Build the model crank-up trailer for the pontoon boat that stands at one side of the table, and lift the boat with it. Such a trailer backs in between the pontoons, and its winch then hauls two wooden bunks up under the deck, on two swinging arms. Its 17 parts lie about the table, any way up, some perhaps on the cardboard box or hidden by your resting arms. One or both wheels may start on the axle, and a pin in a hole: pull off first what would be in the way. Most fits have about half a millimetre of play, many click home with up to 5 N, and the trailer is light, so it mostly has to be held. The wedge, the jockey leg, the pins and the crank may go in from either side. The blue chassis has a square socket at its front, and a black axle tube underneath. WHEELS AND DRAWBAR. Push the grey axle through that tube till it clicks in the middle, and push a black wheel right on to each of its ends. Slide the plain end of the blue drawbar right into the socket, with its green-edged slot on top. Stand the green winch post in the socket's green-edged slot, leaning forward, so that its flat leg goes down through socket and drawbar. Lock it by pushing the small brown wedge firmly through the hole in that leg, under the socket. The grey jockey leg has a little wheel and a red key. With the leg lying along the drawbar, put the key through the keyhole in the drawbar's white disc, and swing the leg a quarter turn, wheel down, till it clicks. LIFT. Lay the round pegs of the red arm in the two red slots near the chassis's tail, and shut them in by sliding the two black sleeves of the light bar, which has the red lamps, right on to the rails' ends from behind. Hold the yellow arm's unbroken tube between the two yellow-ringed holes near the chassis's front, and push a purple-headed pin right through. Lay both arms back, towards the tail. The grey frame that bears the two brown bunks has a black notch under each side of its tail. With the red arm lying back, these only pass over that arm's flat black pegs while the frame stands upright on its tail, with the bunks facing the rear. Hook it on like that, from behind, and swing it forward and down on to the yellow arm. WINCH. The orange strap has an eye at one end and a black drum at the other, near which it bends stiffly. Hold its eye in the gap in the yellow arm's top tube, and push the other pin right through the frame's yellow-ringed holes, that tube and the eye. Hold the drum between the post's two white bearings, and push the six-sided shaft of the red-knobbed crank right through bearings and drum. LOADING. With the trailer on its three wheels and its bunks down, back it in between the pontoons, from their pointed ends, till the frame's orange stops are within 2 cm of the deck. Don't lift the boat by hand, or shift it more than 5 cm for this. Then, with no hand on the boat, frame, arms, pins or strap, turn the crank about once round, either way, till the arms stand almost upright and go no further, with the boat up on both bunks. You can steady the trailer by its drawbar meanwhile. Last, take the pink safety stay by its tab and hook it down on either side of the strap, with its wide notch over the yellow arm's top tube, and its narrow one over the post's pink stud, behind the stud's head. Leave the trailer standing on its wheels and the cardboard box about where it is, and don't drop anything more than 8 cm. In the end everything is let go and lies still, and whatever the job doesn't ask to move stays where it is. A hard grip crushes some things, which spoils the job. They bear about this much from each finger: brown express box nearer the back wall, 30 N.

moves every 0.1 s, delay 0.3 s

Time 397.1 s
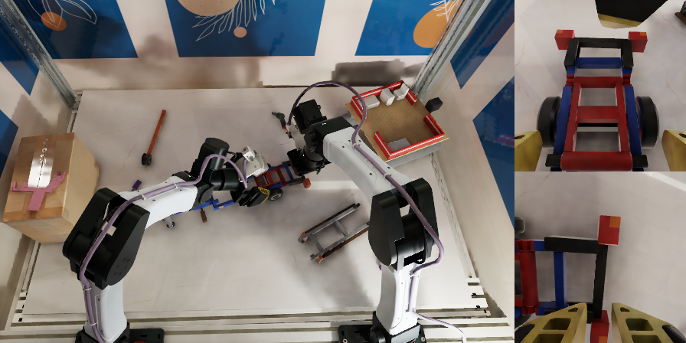C562 R530708365492597523593499538015 L503709356577556529536498407079

R500502501 L489474497503499498500
R500502501 L488477496
R500502501 L489480496
R499502501 L491482497
R500502501 L493484498
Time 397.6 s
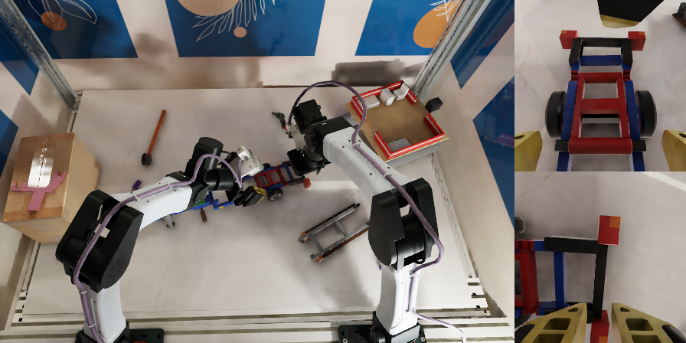C562 R530708365492597523593499538015 L501707356578555530536499407079

R500502501 L494485498
R500502500 L494485498
R500502500 L493485498
L494487498
L496494498
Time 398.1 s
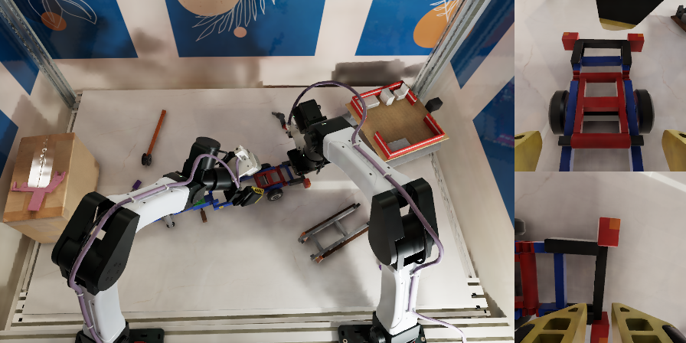C562 R530709365491597523593499538015 L500705356578554530536500407079

L498501497
L499506497
L499505498
L500503500
hold
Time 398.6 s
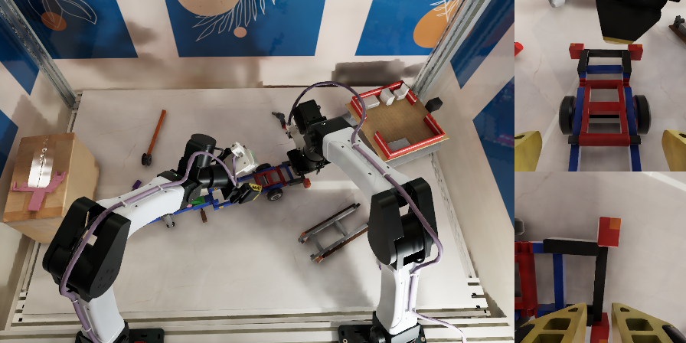C562 R530709365492597523593499538015 L498701355579553532537501407079

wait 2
R500493498
R500486496498500499500
R497487497493500498500
R495491495488501496500
R497502490486501495500
R498509481482501493536
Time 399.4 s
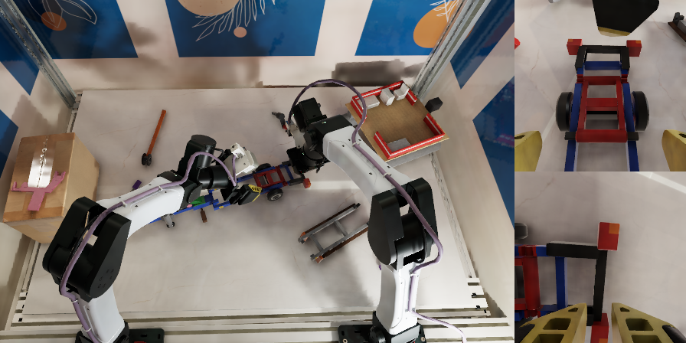C562 R529706367491597524593499538015 L498702355578554531537500407079

R499508477479501493536
R499504480482501494518
R501503479483501494500
R502503475482500494500
R502503478485500495500
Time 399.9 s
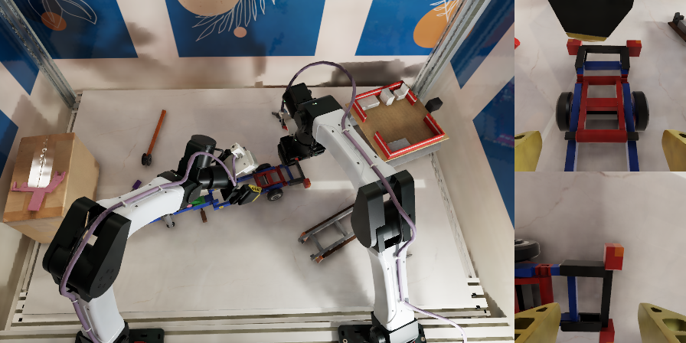C562 R526704371494599516593500536051 L498702355578554531537500407079

R503504477487500496500
R505504475489500496500
R503503479491499497500
R502502483493499498500
R502502483493499498500
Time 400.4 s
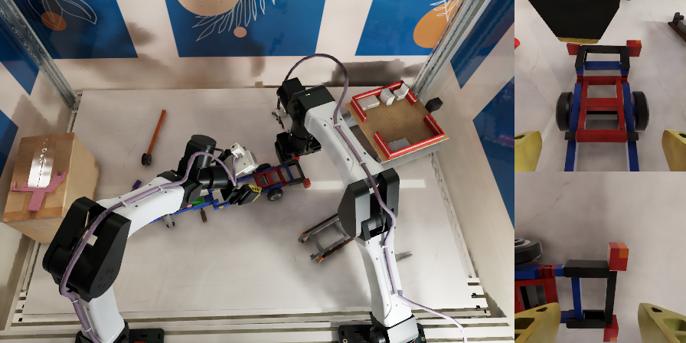C562 R525705371498600507594500535051 L498702355578554531537500407079

R501502486494499498500
R501502489495499499500
R501501493497500499500
R501501497
hold
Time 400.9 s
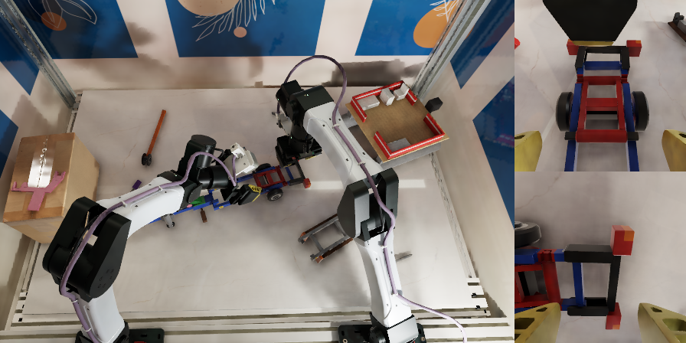C562 R526705367500600502593500535051 L498702355578554531537500407079

hold
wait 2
R500508500
R500515500
R499520501
R497515507504500502500
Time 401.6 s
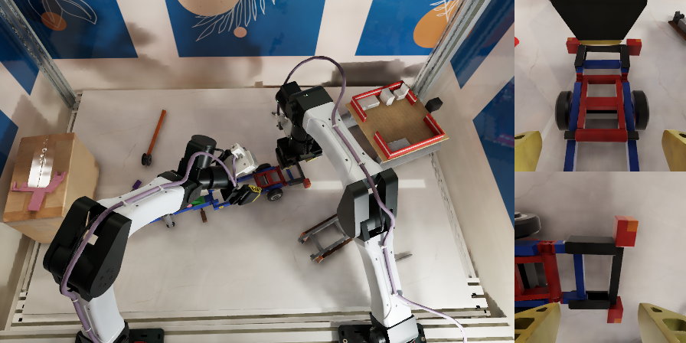C562 R526705366500600500593500535051 L498702355578554531537500407079

R495509512506500503500
R495504513507500504500
R495499512507500503500
R496500510506500503500
R496499510506500503500
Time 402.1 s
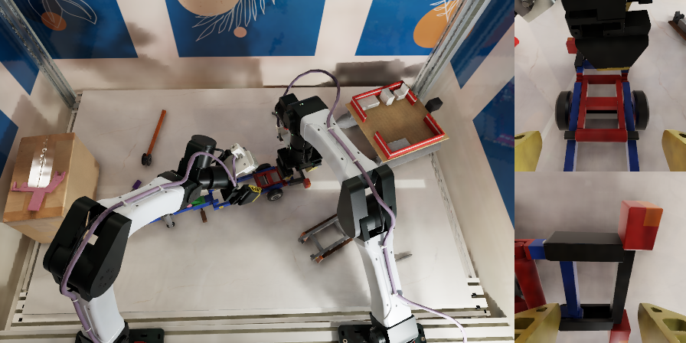C562 R527714363503600494594500535051 L498702355578554531537500407079

R497501510506500503500
R497501510506500502500
R497497510506500502500
R498496510506500502500
R499496510506500502500
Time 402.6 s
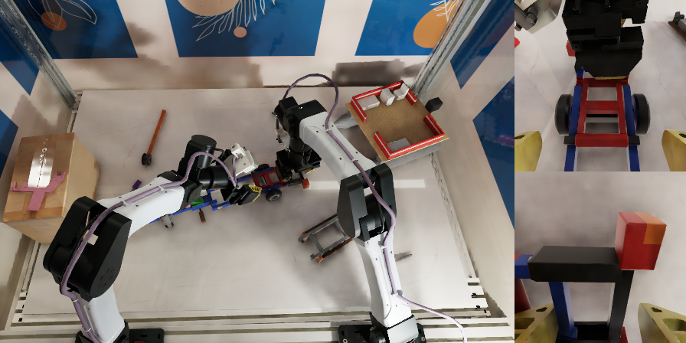C562 R526717363502600495594500535051 L498702355578554531537500407079

R499496510506500501500
R499496510506500501500
R499496510506500501500
R499496509506500501500
R499496509505500501500
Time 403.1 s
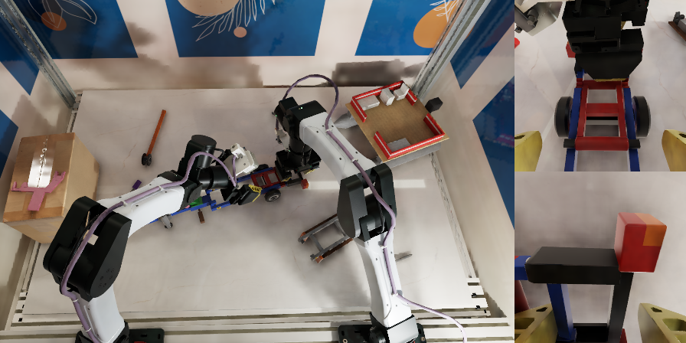C562 R526717363501600494594501535051 L498702355578554531537500407079

R499496508504500501500
R500496506504500501500
R500496505
R501496503
R501496502
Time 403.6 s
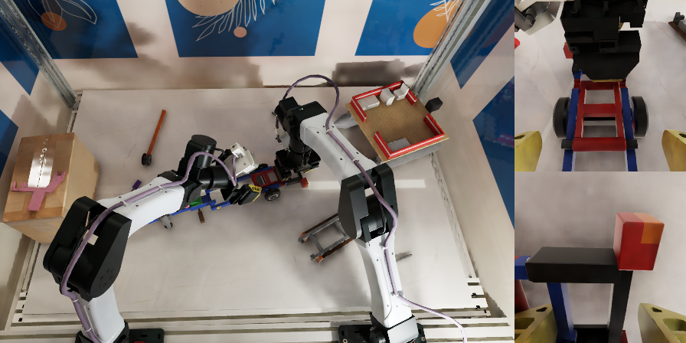C562 R526717364500600497594501535051 L498702355578554531537500407079

R501496501
R502496501
R502496500
R502496500
R502497500
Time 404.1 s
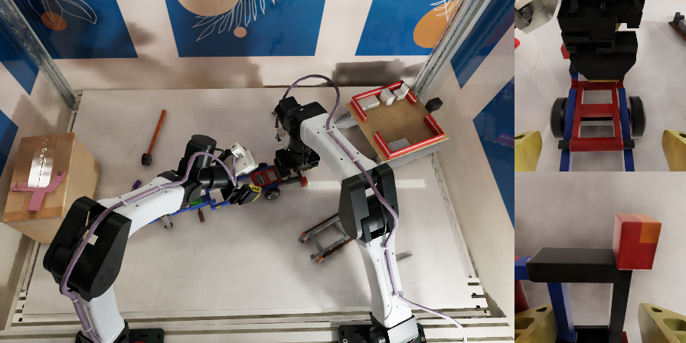C562 R525717365499600499594501535051 L498702355578554531537500407079

R502498498
R502499496
R502500496
R502500496
R503500494496500498500
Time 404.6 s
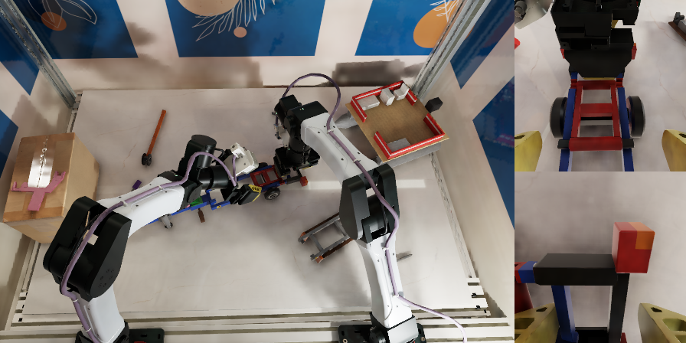C562 R525717367498600502594501535051 L498702355578554531537500407079

R504500492495500497500
R504500492495500497500
R503500495496500498500
R502501497
R501501498
R500502498
R500502498
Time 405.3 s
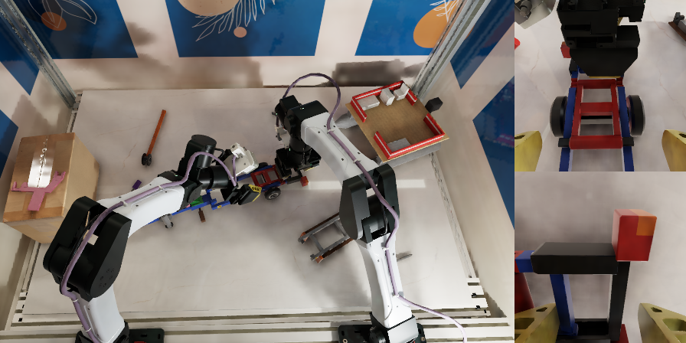C562 R526716365500600499594500535051 L498702355578554531537500407079

R500503499
R501505498
R500507498
R500509498
R500509499
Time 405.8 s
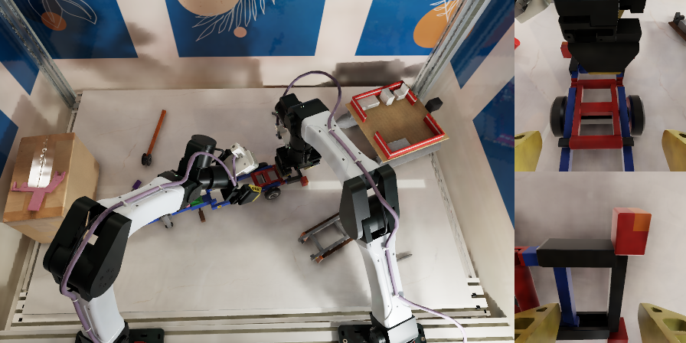C562 R526714365500600500594500535051 L498702355578554531537500407079

R500508499
R500504499
hold
hold
R500500500501500500460
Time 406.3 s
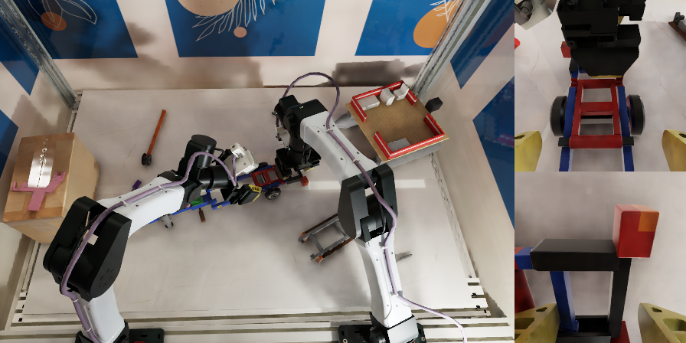C562 R526716365501600497594500535051 L498702355578554531537500407079

R500500500501500500460
R500501500501500500468
R498501500500500501482
R498501500500500501483
R499500500500500501483
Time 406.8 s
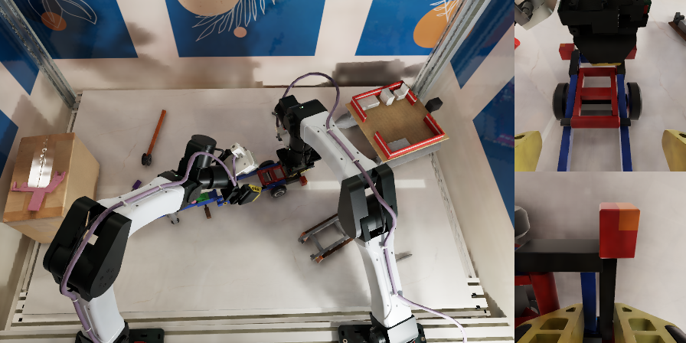C562 R526716365502600498593499536018 L498702355578554531537500407079

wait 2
R496500499
R494501498
R494501498
R491500497
R489500496
R489501496
R491500497
R493500498
R494500498
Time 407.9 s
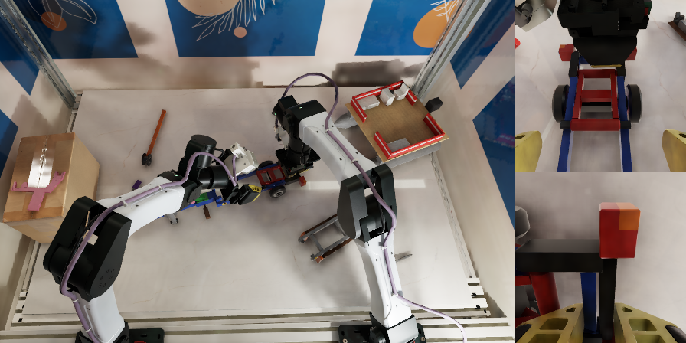C562 R525716364501600498593499536018 L498702355578554531537500407079

R495500498
R495500498
R495501498
R496500499
R498500500
